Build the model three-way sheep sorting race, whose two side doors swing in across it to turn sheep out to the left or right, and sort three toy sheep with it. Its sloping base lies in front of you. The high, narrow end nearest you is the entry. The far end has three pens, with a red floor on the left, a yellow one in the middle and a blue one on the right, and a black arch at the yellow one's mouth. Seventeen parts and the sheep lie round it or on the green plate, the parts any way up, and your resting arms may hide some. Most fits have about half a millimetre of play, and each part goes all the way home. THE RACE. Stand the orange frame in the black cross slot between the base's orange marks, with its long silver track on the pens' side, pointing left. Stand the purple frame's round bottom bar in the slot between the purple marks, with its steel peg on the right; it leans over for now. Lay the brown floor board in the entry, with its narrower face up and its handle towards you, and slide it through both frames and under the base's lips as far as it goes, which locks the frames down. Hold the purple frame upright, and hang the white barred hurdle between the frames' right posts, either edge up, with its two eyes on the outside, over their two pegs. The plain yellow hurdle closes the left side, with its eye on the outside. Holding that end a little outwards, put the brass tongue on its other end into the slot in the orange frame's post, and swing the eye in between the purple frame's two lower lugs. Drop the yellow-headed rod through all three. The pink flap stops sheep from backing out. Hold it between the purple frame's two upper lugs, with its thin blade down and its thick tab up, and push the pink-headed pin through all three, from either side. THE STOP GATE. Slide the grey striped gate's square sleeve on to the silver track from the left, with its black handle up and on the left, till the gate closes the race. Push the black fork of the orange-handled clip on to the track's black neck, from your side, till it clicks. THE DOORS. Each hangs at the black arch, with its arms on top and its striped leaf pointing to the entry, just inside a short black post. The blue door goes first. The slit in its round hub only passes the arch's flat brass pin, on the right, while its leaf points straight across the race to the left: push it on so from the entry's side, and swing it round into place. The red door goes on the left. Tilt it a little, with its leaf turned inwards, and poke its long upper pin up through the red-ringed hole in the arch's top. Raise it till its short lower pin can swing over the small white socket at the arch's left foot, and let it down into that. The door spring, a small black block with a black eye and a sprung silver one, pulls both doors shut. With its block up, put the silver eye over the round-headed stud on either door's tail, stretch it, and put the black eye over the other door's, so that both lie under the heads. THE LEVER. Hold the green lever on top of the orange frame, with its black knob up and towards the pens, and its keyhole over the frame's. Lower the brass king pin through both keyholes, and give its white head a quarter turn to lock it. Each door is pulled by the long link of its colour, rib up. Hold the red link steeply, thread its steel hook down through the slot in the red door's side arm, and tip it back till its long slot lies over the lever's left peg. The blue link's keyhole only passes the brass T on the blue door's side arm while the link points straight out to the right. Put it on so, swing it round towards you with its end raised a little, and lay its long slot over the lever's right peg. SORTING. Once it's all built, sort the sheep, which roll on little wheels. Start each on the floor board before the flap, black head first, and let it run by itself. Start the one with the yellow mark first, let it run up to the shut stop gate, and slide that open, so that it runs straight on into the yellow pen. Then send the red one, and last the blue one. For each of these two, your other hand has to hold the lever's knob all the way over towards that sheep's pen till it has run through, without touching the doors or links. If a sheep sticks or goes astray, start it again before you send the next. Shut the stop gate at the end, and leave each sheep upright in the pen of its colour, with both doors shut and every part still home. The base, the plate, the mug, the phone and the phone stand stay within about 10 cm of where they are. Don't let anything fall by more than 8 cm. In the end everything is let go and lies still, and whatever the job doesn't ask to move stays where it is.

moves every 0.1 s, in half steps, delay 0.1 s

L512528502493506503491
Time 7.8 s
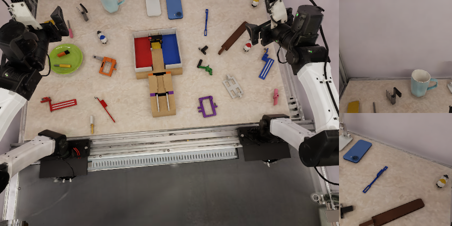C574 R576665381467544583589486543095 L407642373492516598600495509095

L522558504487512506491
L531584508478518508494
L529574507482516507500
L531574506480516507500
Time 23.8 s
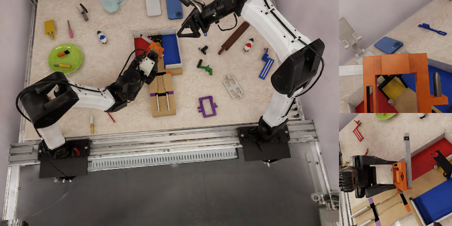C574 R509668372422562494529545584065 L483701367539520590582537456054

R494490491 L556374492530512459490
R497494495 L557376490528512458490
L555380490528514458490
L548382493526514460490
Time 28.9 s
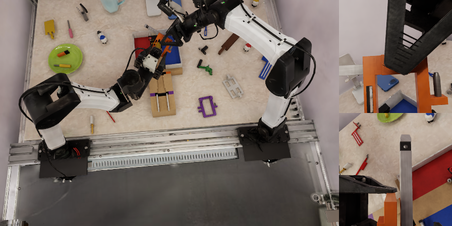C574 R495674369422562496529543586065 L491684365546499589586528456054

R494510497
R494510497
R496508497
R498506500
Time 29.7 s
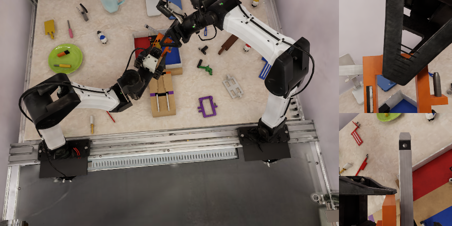C574 R494676369422562495529544585065 L491684365546499589586528456054

R502500500498500500460
R502500500498500500465
R502498500500500500488
R502498500500500500489
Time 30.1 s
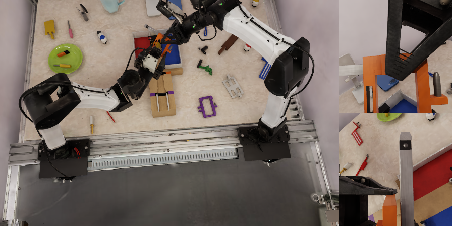C574 R494676368422562495529544585029 L491684365546499589586528456054

R502498500500500500489
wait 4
L500500500500500500514
L500500500500500500512
L500500500500500500510
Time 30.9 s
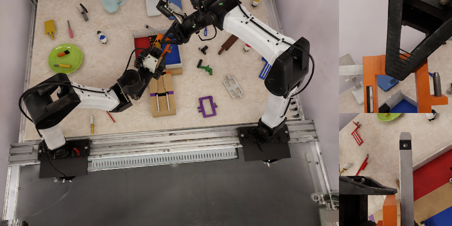C574 R494676368422562495529544585029 L491684365546499589586528456060

hold
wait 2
L490506478
L480510454498502502500
R495520495510488492490 L473528436492512509500
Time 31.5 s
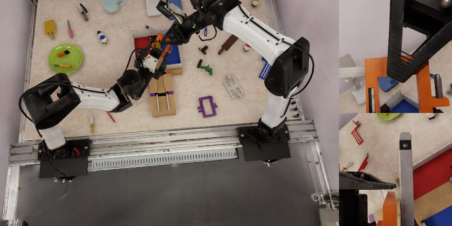C574 R494676368422562494529544585029 L491685363546499589585528456065

R490542490518476481490 L470536429487520514500
R482556489525466474490 L465536449480526519500
R476556485530458471490 L464552465473530524500
R479550480532452471490 L461574468464534528500
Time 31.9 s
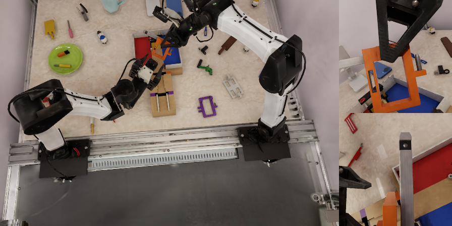C574 R492684367430570490524536590029 L487690354554507584579531447065

R486544479532450471490 L455596469458534531500
R488544479529452475490 L448602464454532530500
R490546476525452476490 L445598457453528526500
R492544476520458479490 L446588451453526522500
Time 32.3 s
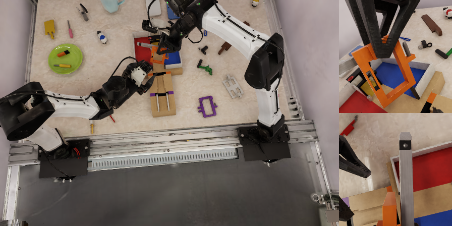C574 R488691365441580486506522597029 L480700352562528574567530432065

R495536481517464483490 L450578452456522516500
R497526483514472488490 L456570453461520515500
R500512488512480492490 L466558461470514511500
R498512489509484496490 L477544469478510508500
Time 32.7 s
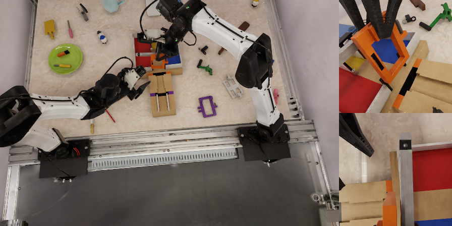C574 R487697363449584483495517598029 L475706348565541564561523424065

R493514493509486498490 L484530479485506505500
R493514493507488497490 L484522485489504504500
R493518493504492499490 L484518489489502502500
R495518493502494498490 L483516491491500502500
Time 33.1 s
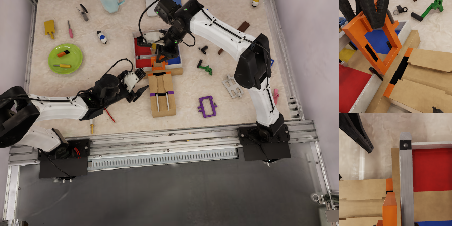C574 R487699362451586482490515598029 L474709345566545560558521421065

R497518493 L485512493493500503500
R500524490 L493506495
R502528488 L496502497
R502522488
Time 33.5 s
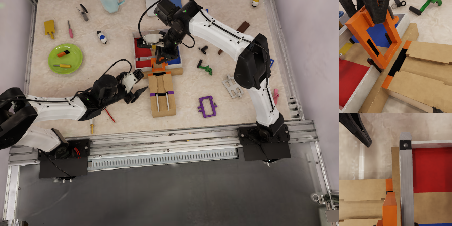C574 R488703362453586481490516598029 L472711344566547558557519420065

R498506491
R495494495504496503490
R494488497506496503490
R495488495504496503490
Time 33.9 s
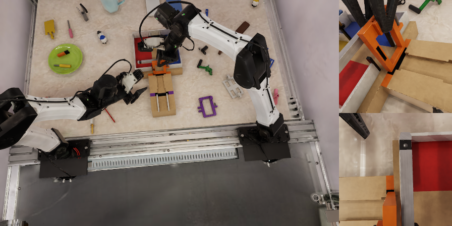C574 R488705361453586481490516598029 L472711344566548558557518420065

R495488495504496503490
R495488495
R496488497
R498488500
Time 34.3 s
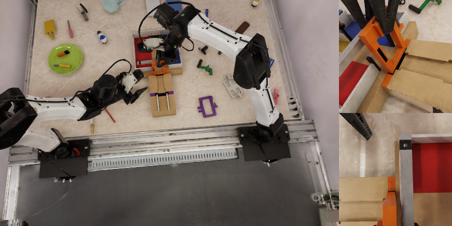C574 R487705360454586481488516598029 L472711344566548558557518420065

R500488502
R500488502
R500488502
R500490502
R500490502
R500490502
R500490502
